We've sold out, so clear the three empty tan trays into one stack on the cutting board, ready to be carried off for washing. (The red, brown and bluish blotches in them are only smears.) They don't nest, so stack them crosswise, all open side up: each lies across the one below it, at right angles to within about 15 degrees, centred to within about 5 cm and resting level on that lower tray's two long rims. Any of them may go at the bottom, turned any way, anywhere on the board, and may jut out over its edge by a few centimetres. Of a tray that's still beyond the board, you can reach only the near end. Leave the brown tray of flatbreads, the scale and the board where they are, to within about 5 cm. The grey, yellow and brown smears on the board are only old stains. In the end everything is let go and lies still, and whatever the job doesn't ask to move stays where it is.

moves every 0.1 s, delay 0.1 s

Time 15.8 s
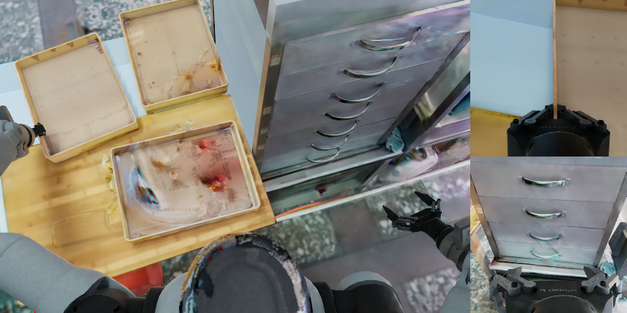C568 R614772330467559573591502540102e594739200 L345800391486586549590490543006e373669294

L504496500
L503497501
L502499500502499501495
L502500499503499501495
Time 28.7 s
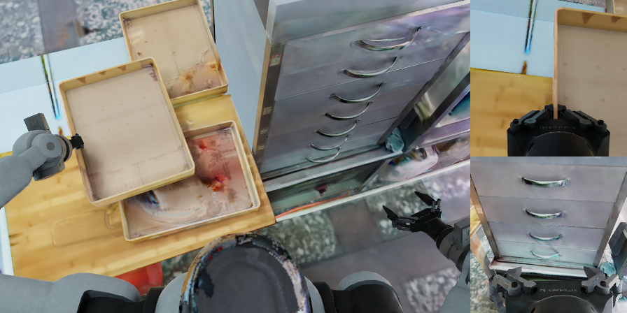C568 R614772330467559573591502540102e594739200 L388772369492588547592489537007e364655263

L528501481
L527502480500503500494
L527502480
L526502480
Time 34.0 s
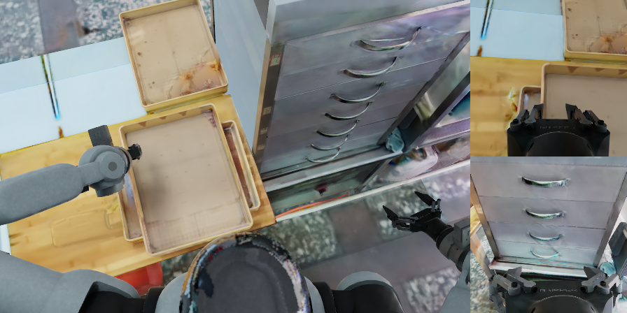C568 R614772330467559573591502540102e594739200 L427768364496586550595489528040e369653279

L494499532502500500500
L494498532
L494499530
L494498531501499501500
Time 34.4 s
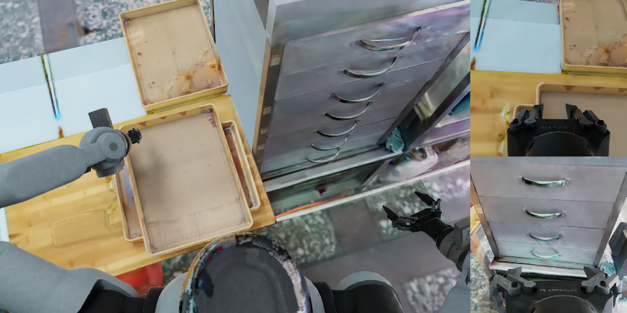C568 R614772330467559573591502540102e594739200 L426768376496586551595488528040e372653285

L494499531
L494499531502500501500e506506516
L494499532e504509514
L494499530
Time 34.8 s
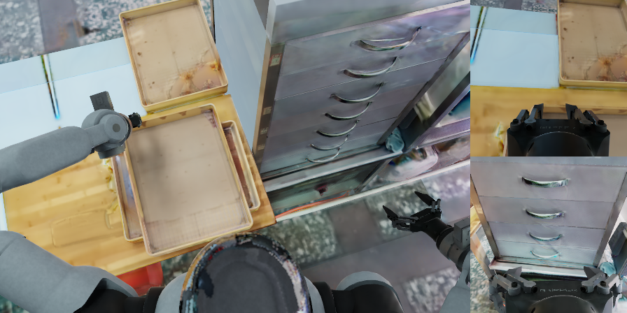C568 R614772330467559573591502540102e594739200 L425768388495585553595488528040e376653292

L495498531
L494498532502499501500
L494499532e507509515
L494500531e506512514
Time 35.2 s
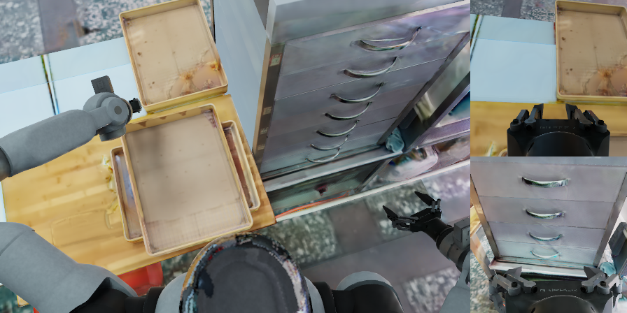C568 R614772330467559573591502540102e594739200 L424768399495584554595488528040e380654299

L493502530501500501500
L494505530
L494509529
L494511528501499501500
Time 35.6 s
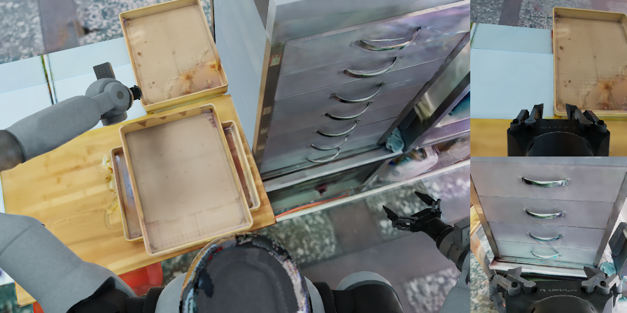C568 R614772330467559573591502540102e594739200 L423771411495584554596488527040e383658305

L493512527e507519514
L494514526502500501500e506521513
L493515525
L495515525
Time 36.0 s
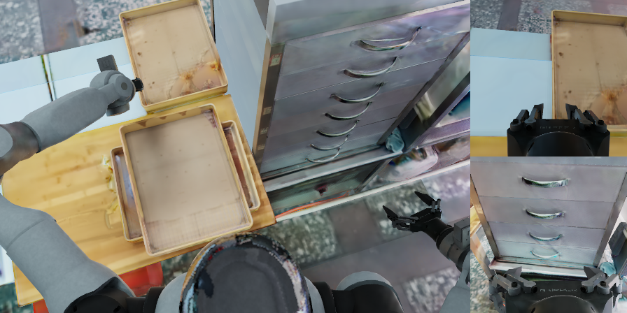C568 R614772330467559573591502540102e594739200 L422777421494583556596489527040e388665312

L495514526
L494515525
L493514523501499501500e511519512
L494512519e509518509
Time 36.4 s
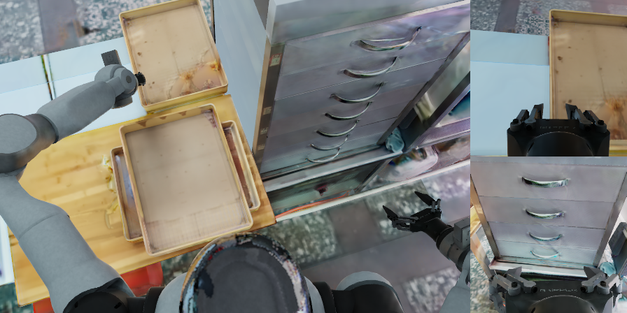C568 R614772330467559573591502540102e594739200 L421783430494582556596489527040e394670318

L496510515
L497504510
L497503508
L498504508
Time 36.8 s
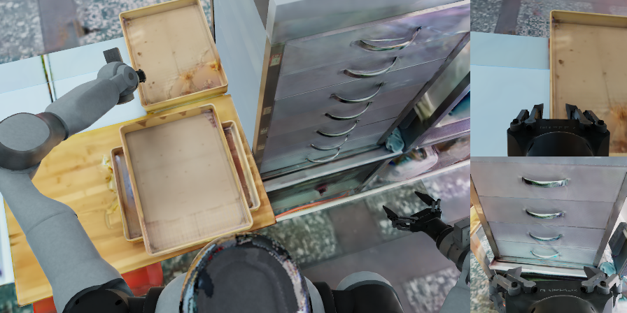C568 R614772330467559573591502540102e594739200 L420787435493582557596489528040e397675321

L499505507
L498503507
L498503506501500500500
L498503505
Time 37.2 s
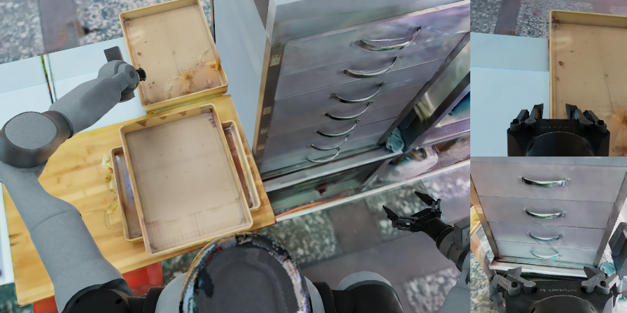C568 R614772330467559573591502540102e594739200 L420789438493582557596489527040e399677322

L498503505
L499502506
L499501504
hold
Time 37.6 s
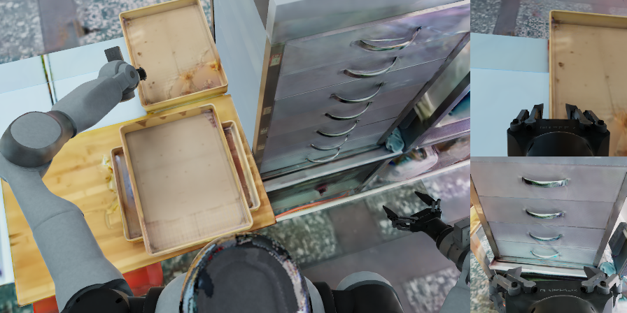C568 R614772330467559573591502540102e594739200 L419791440493582557596489527040e400679323

hold
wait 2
L498509499
L496517499
L495519498
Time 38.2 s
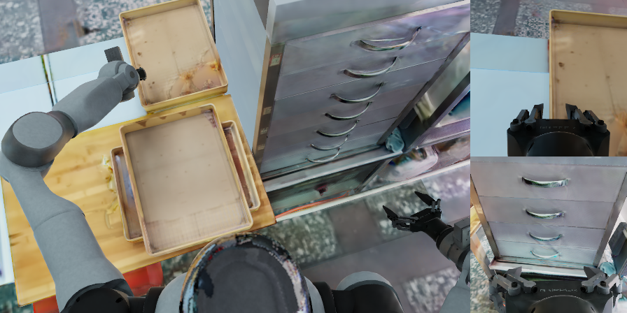C568 R614772330467559573591502540102e594739200 L419793440494582557596488527040e401680324

L496514500
L498511501
L499511500
L499509500
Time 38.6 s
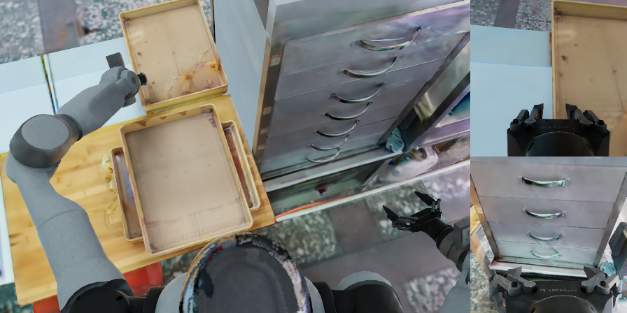C568 R614772330467559573591502540102e594739200 L419798439494582557596488527040e402683324

L499507500e506500504
L499506501e507499504
L498504501
L497503502
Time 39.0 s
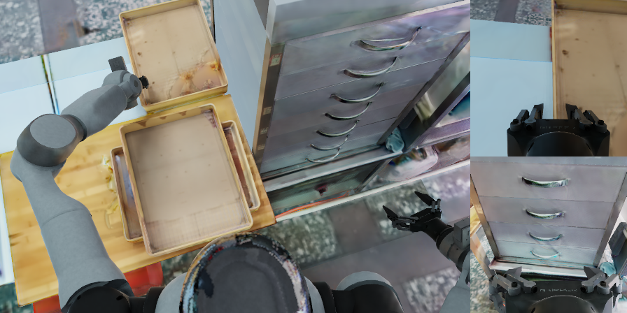C568 R614772330467559573591502540102e594739200 L419802439494582557596489527040e404684326

L498505500
L499504500
hold
hold
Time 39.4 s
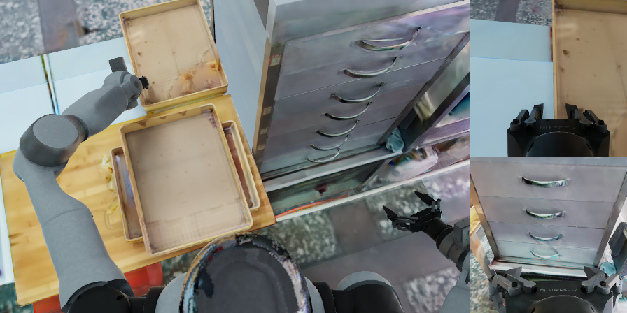C568 R614772330467559573591502540102e594739200 L419803440493582557596489527040e405685326

hold
hold
L499500499500500500460
L499500500500500500460
L500500500500500500472
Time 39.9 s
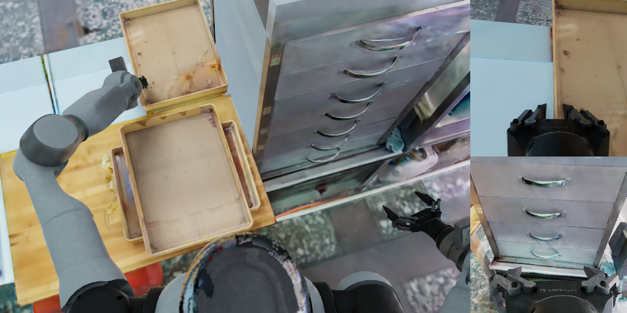C568 R614772330467559573591502540102e594739200 L419803440493582557596489527019e405685326

L499500500500500500492
L499500499500500500495
L500500500500500500495
L500500500500500500495
L500496500498500500495
L500492501497500499495
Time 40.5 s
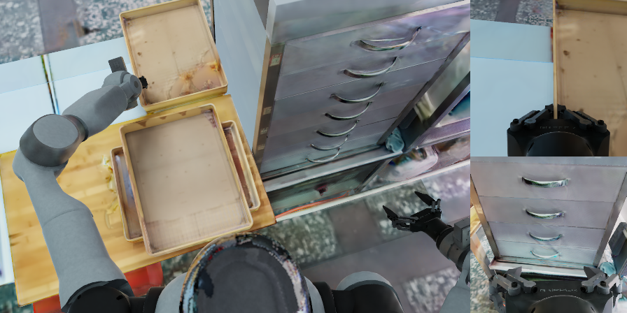C568 R614772330467559573591502540102e594739200 L419803440493582557596489527006e405685326

L500486500495499499495
L499481501495499498495
L499483495498498499495
L497488487500496499495
